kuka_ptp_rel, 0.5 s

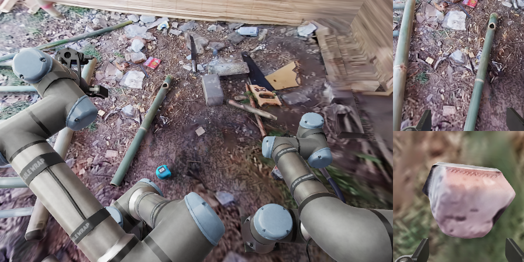R joints -96 -74 -140 -64 82 -63, 254 -482 102, -14 -13 -98, 84 -54 -5, 88. L joints -45 -52 -109 -85 69 43, 376 335 469, 51 1 -86, -4 -100 -3, 87. Camera -196 -3 1070, 57 -3 -82, -3 -100 1

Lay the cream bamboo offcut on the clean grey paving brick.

R: PTP_REL {A1 0.02, A2 0.09, A3 0.38, A4 -0.55, A5 0.01, A6 0.02}
R: GRIP(57.6)
